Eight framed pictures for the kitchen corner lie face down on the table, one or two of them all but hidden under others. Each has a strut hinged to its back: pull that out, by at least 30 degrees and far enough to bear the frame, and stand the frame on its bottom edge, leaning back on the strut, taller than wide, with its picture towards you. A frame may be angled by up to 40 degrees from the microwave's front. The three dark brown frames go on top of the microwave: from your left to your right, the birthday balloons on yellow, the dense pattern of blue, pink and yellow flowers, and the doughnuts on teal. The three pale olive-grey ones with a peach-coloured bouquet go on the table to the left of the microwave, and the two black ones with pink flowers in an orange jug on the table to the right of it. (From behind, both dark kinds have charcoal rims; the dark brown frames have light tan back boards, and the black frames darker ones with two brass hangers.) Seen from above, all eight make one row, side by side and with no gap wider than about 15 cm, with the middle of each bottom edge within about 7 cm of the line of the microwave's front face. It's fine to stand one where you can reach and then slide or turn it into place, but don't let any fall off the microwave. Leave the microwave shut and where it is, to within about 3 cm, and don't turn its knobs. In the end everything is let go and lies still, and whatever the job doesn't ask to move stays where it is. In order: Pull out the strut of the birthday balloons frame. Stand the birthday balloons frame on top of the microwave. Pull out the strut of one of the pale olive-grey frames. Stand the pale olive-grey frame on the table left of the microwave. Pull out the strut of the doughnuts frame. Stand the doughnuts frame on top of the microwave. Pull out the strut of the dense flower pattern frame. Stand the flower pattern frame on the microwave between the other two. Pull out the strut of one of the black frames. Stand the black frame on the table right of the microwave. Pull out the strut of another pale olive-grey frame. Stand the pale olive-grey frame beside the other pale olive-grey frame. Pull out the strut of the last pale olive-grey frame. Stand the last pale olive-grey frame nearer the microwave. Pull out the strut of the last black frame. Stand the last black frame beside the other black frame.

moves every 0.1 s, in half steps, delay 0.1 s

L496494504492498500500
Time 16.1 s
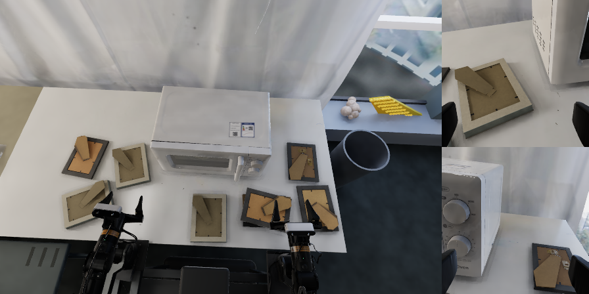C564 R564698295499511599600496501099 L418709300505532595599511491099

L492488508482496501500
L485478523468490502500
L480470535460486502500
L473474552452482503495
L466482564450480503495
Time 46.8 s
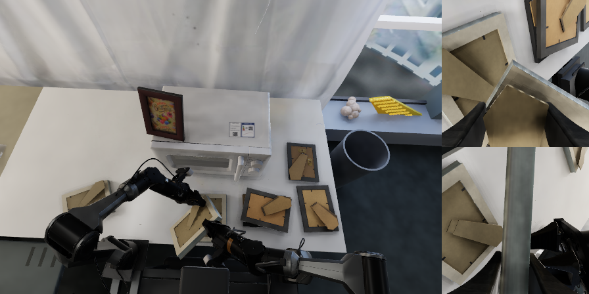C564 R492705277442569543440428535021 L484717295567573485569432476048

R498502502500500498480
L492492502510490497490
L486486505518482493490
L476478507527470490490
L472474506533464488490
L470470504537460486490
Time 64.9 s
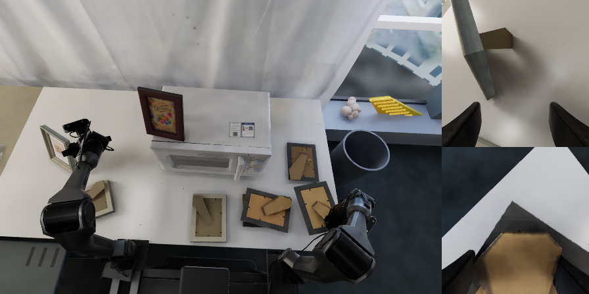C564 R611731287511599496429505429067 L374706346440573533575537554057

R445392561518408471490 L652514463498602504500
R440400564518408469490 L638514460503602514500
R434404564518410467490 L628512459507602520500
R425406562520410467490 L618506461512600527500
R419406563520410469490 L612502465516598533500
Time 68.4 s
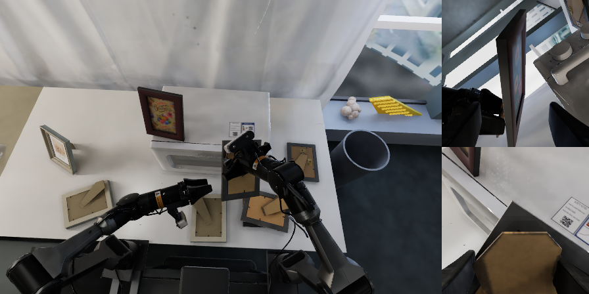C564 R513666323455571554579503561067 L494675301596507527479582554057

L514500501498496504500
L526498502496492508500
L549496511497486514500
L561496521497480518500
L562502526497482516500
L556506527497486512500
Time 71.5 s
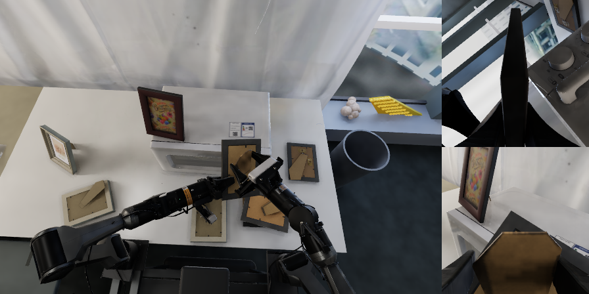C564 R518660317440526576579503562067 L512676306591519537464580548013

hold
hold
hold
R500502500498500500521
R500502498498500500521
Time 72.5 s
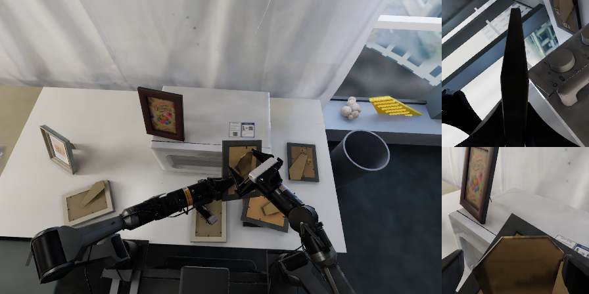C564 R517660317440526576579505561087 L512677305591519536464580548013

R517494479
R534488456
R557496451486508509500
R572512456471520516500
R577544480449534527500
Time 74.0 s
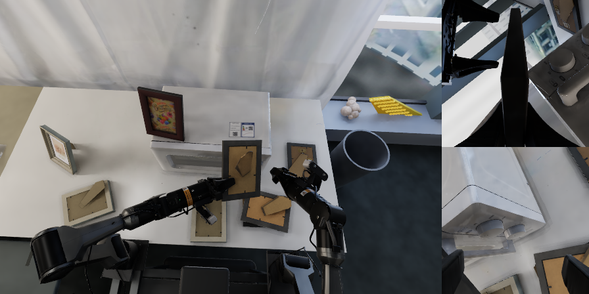C564 R554688309478576561568557454087 L512676305591519536464580548013

R559628477421560517500 L516474537473484486490
R546626465420554511500 L528452563448472473490
R538626460422548506500 L535438578432466464490
R524602461436534504500 L537432580419466455490
R514586465450522501500 L534432576415468451490
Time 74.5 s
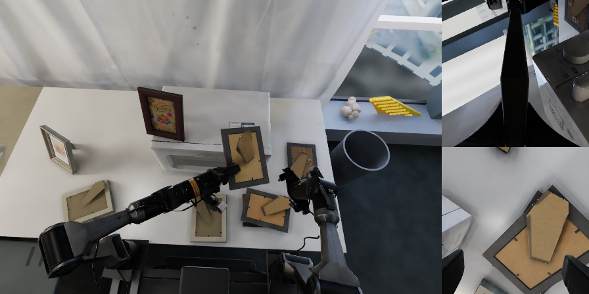C564 R562711305486596522539526412087 L516670313589516544470592527013

R507552476470510502500 L530436568411470447490
R501528484482504501500 L526440565411474445490
R499516488490502501500 L524444561411480445490
R499512488492500500500 L521446557409484445490
R499510488494500500500 L519450553409490445490
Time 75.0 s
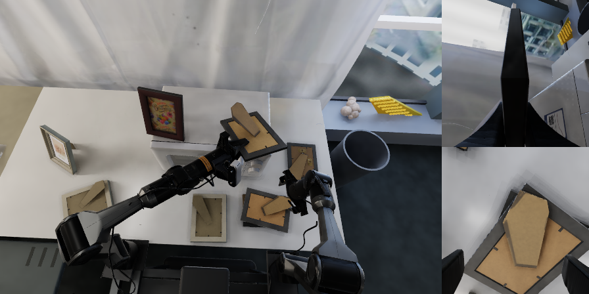C564 R564720302487599505530509405087 L522656330582514555510592462013

R499510488494500500500 L517452549407496445490
R499508490 L519454543407504447490
R500508492 L518456539405510449490
R500504494 L514464529403518456490
L507468522404524459490
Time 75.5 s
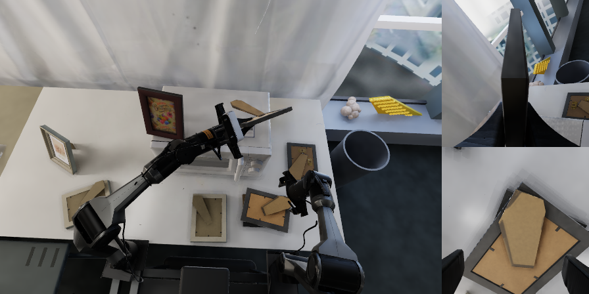C564 R564721301487599503530507405087 L525646342585516550539543419013

L497482512406528469490
L486494505408530475490
L482510493423528486490
L479520487438526494490
L489514483462520496490
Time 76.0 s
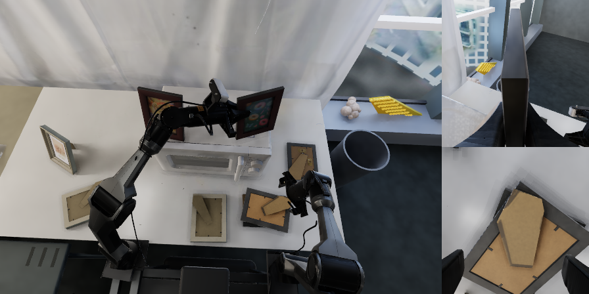C564 R564721300487599503530506405087 L522645349593522528532482407013

L499504478480514497490
L505496478490510497490
L505492480494508498490
L505492482496508498490
L505492482496508498490
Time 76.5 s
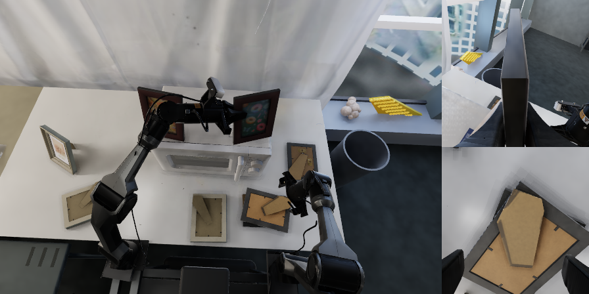C564 R564721300487599503530506405087 L521647348595524522528471408013

L503496486496506498490
L503498490
L502500494
hold
hold
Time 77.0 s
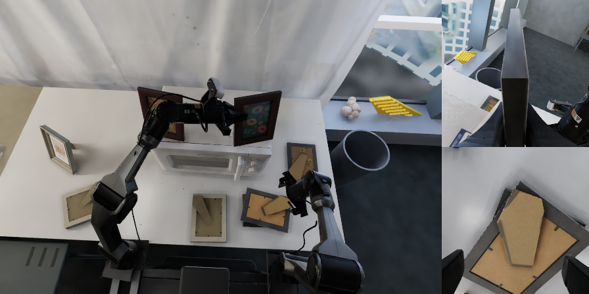C564 R564721300487599503530506405087 L521646347595524519526470408013

hold
L508514496502500498490
L514526493
L514530493
L508526496
L502514498506498496490
L500508500506498496490
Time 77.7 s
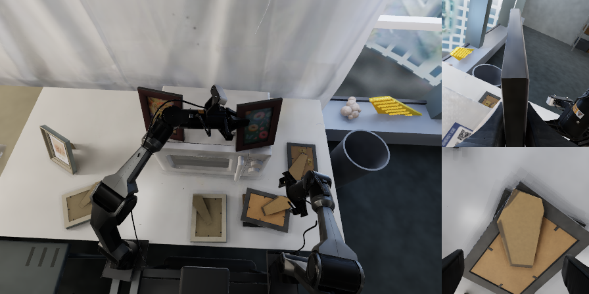C564 R564721300487599503530506405087 L523653345596524517525468409013

L498506500506498498490
L498506500506498498490
L498506500
hold
L498502500504498502540
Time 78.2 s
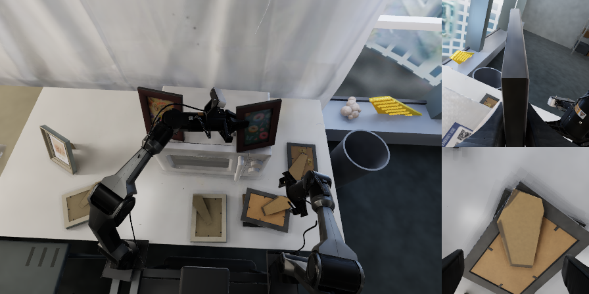C564 R564721300487599503530506405087 L523654345596521518524468408013

L498502500504498502540
L500504500504498502536
L500510500502500504516
L502512500
L500510500
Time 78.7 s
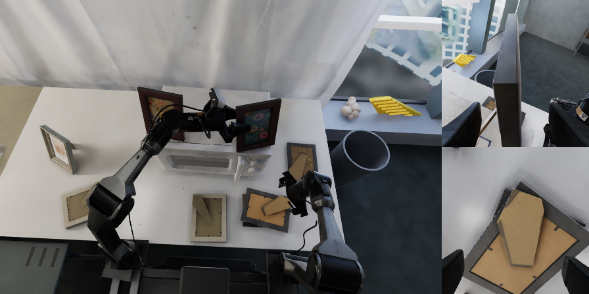C564 R564721300487599503530506405087 L523653345596520520525470408057

L500510500
L500508500
L500506500
L500506500
L478498495
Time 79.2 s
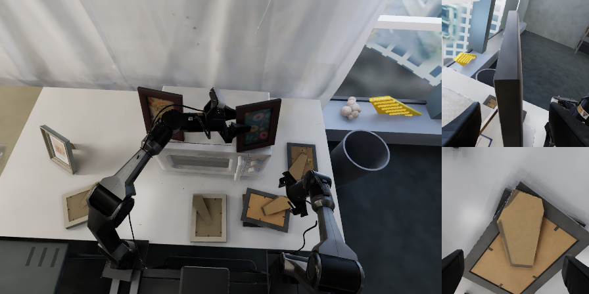C564 R564721300487599503530506405087 L523654345596521520526471408057

L453492491
L437484488
L431474490
L453476493
L476484495
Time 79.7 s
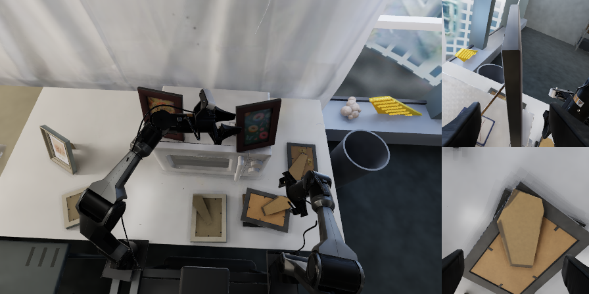C564 R564721300487599503530506405087 L514653344595523520526470408057

L490490499
L496492498
L496490498
L496490498
L496490498
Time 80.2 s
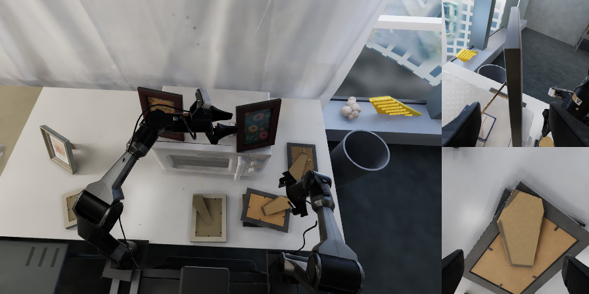C564 R564721300487599503530506405087 L513653344595523520526470408057

L498494498
L498496500
hold
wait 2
R500526500498500496494
R500554500496500492494
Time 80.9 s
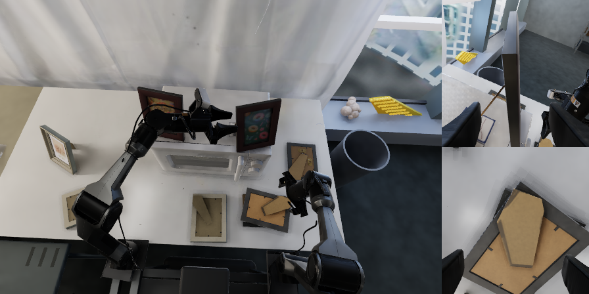C564 R564722300487599502530506405086 L512652343596521520526470408057

R500576502495500488494
R502588508499500486500
R502574508501500490500
R502558508504500494500
R501544510
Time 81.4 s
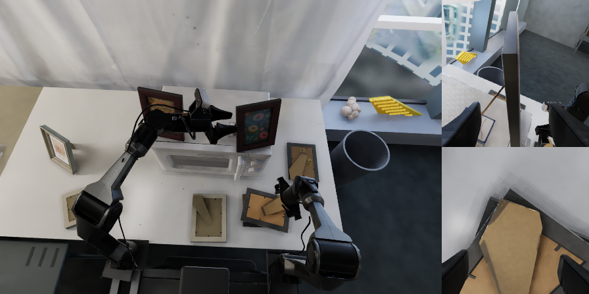C564 R564736298494600498531500405079 L512652343596521520526470408057

R501538510
R498536508
R498534506
R498524506502500500460
R498514506502500500460
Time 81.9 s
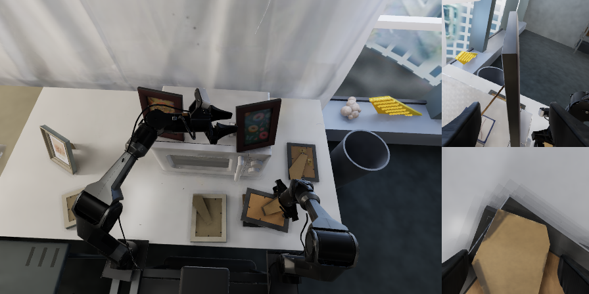C564 R564742299495600499531501405072 L512652343596521520526470408057

R498512502500500500460
R498512500498500500460
R498512500498500500460
R498512500498500500460
R498512500
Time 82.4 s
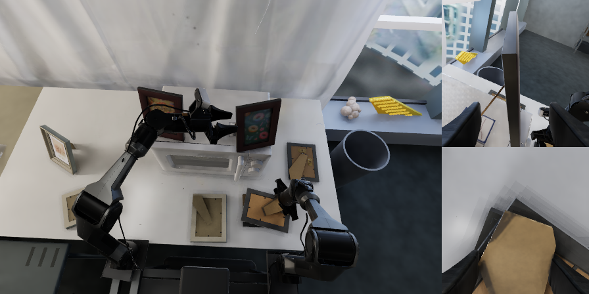C564 R564742300495600500531502405060 L512652343596521520526470408057

R498512500
R498512500
R498512500
R498512500
R498512500
R498512500
R498512500
R498512500
R498512500
R498512500
R498512500
R498512500
R498488500 L498506492510502507500
R498464500 L495514484521504515500
R478434501502484504490 L486528473542510530500
R458406506508468508490 L484542461554514541500
R428408508517442513490 L477554451565520552500
R404420506521424517490 L473560447571522558500
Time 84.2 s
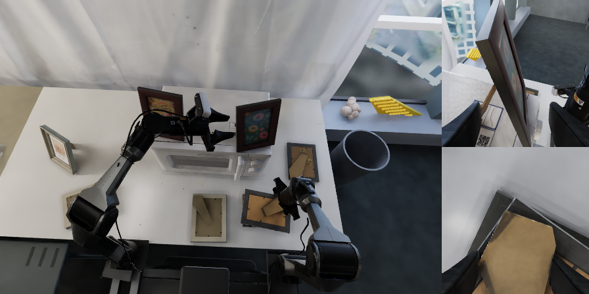C564 R561733299494600500541503409060 L510654339593531521523495403057

R392434504525412521490 L463562450576522562500
R390438502527410522490 L457564454576520562500
R392438504529408524490 L448568461576514562500
R394436504531410524490 L440572465578510562500
R394434504533410522490 L432574474581500551500
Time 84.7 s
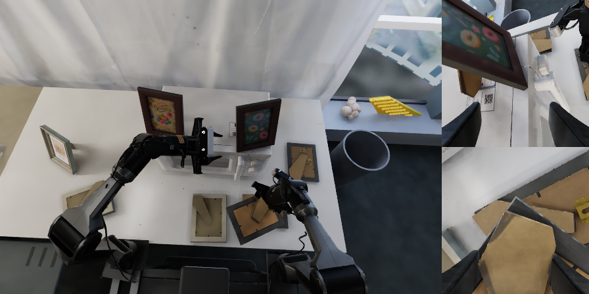C564 R542722297478597507583522449060 L501665328578555529498548412057

R394432506537410522490 L429574482587494541500
R392434510539412522490 L447560481587498517500
R389434512541412522490 L465544476584506499500
R389442516541418522490 L493532444573528484500
R391450518539424520490 L510522427563540478500
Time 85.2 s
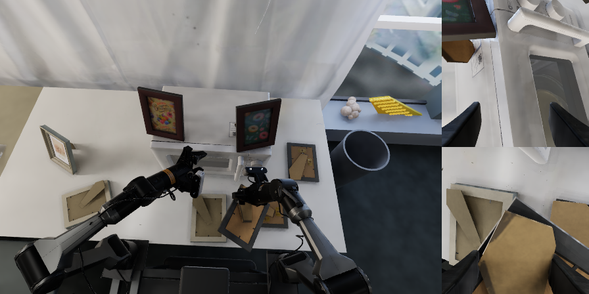C564 R525713297461592508592538507060 L488679322566549557484583447057

R425468516527452514490 L518514431543540483500
R439474520525466513490 L523526405531554488500
R445476521523472511490 L521544377528566494500
R457478523519480509490 L512564355520574501500
R471480520512488507490 L505572345514578505500
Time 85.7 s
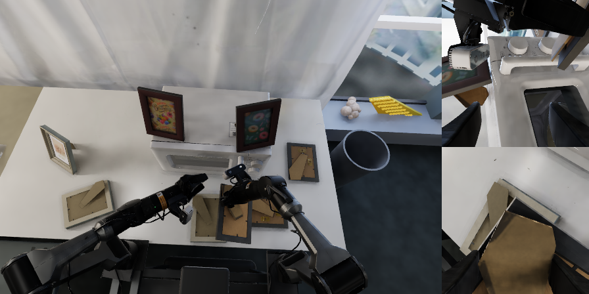C564 R510709298451587505578540549060 L490686304587524543481597484057

R481482517508496508490 L495572352509572510500
R485484517506500506490 L486572359505568514500
R487484515506500506490 L481562385503556514500
R487484515506502506490 L480554405501546514500
R491488513504502506490 L488534439499530510500
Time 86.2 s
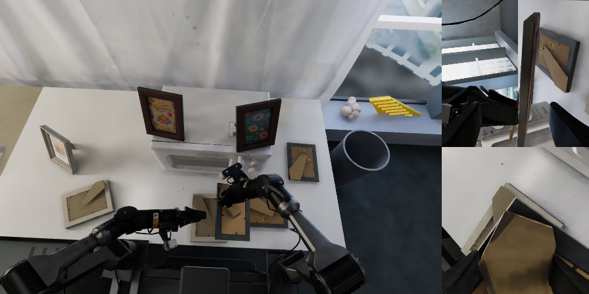C564 R508708299450586506575540552060 L488699279596529503471596502057

R494492508 L492522464496516506500
R496496504 L497512480494508502500
L497510486494504500500
L497510486494504500500
L497510486494504500500
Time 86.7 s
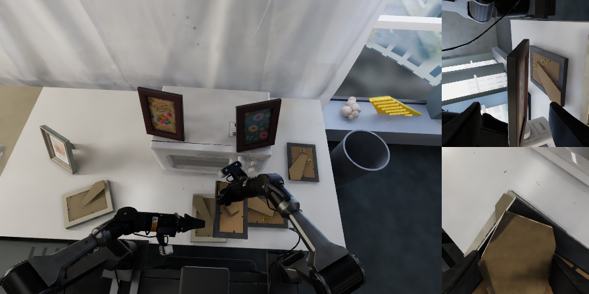C564 R507707300448585507575541553060 L487701274595532495468595506057

L499508490
L500506494
L500504498
hold
hold
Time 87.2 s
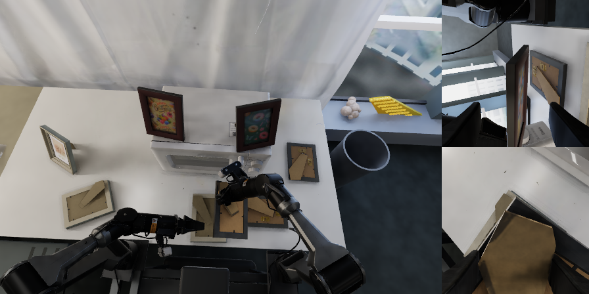C564 R507707300448585507575541553060 L487701273595531494469595505057

hold
L512502499500500508500
L522504497501500514500
L544510499503498524500
L560516503506496530500
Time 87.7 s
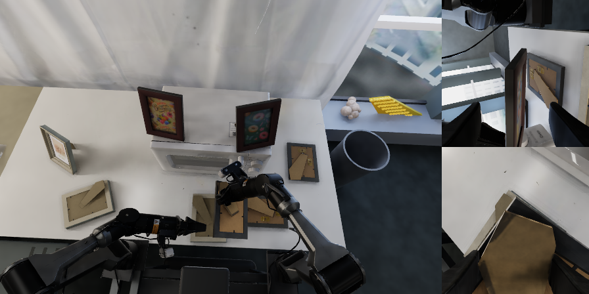C564 R507707300448585507575541553060 L489702271593535492465594505057

L566522506505494526500
L564524506505494520500
L556524507505494512500
L552516507504496506500
L535506508504496502460
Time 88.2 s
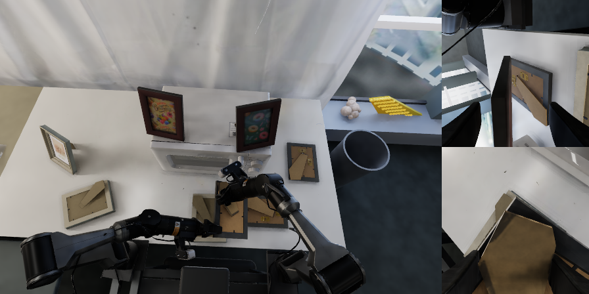C564 R507707300448585507575541553060 L500708271586550493450587506057

L520496507502498500460
L510492505502498498460
L504498504502498500477
L500504502502498502488
L500504502502498502488
